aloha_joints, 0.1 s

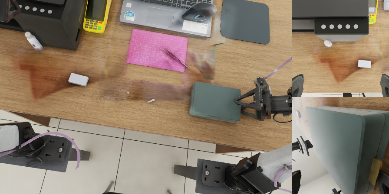R joints -33 119 60 -72 -43 -49, 228 -318 56, -3 83 -55, -2 -55 -83, 90. L joints 13 74 90 -80 6 12, 272 354 316, 45 -1 -89, -1 -100 0, 90. Camera 3 11 705, 30 -2 -95, 15 -99 7
[0.228, 1.295, 1.576, -1.392, 0.111, 0.209, 1.00, -0.572, 2.078, 1.045, -1.251, -0.755, -0.854, 1.00]

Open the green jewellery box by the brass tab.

[0.228, 1.295, 1.576, -1.392, 0.111, 0.209, 1.00, -0.540, 2.037, 1.010, -1.182, -0.785, -0.799, 1.00]
